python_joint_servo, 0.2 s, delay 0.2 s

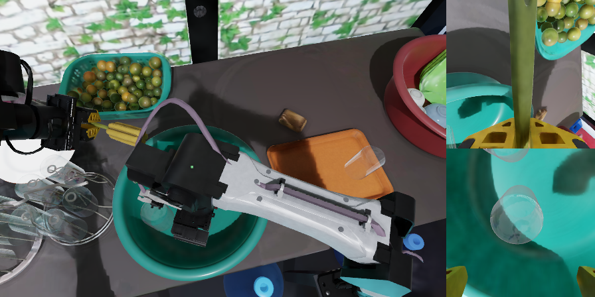R joints 57 120 121 -89 -1 -7, 220 29 176, 1 5 -100, 89 -45 -1, 84. L joints -4 106 108 -65 22 -71, 433 216 241, 41 -39 -83, 76 -36 54, 6. Camera 103 9 700, 42 -9 -90, -21 -98 0
right.servo_j([0.989, 2.086, 2.114, -1.557, -0.012, -0.114])
right.gripper.move(0.084)
left.servo_j([-0.073, 1.842, 1.881, -1.130, 0.376, -1.242])
left.gripper.move(0.006)

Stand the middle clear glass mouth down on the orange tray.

right.servo_j([1.011, 2.114, 2.182, -1.568, -0.005, -0.072])
left.gripper.move(0.000)
